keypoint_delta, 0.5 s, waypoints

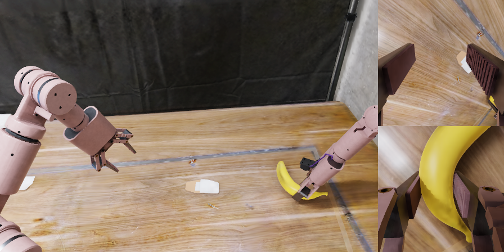R 301 730 552, -24 96 17, 58 0 82, 33. L -185 588 558, 29 91 29, 68 -41 61, 57. Camera 768, -2 65 76, 100 2 0

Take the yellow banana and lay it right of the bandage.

R499517501519500528481500474 L500500500503498503497502497
